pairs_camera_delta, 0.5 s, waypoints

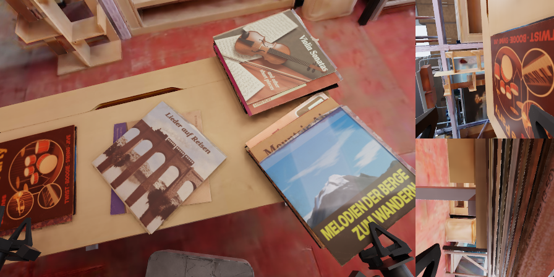R 423 242 635, -35 -80 49, -15 -47 -87, 90. L -516 208 634, 4 -80 60, 9 60 79, 90. Camera 725, -10 -38 -92

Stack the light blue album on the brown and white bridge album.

R: position x=-3 y=+7 z=-24 rotation rx=-1.2 ry=-0.1 rz=-0.1 grip=-1 | L: position x=+1 y=+3 z=+3 rotation rx=-1.2 ry=-0.3 rz=-0.1
